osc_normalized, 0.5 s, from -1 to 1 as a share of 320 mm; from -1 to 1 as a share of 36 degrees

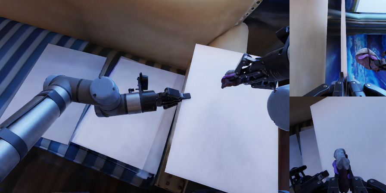R 399 -292 386, 21 37 -91, -45 -79 -42, 19. L 393 -164 277, 11 -99 1, 3 2 100, 7. Camera 122 -2 875, 42 -2 -91, -2 -100 1

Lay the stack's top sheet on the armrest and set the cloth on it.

[0.000, 0.001, -0.018, 0.000, 0.000, 0.000, 0.99, 0.011, 0.000, -0.014, 0.008, 0.004, 0.013, 0.99]
